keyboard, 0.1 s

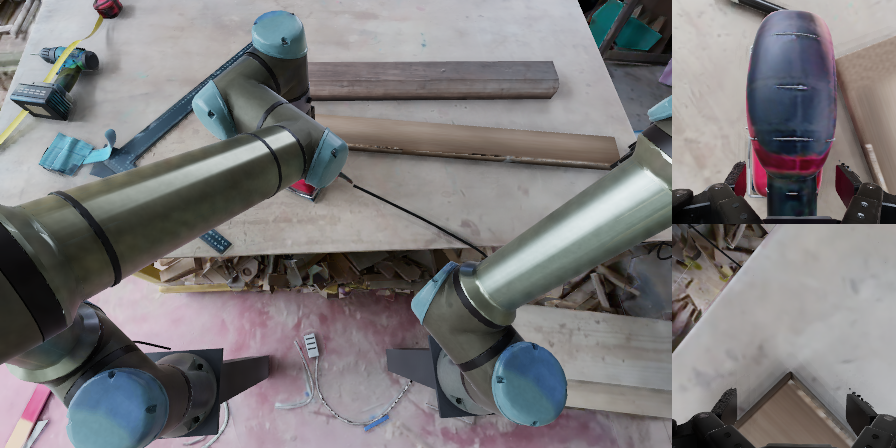R 766 716 458, 0 100 0, -76 0 -65, 88. L -73 648 413, 0 100 0, 43 -1 90, 74. Camera 758, 2 94 35, 100 -2 0

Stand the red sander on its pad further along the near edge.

L> f2
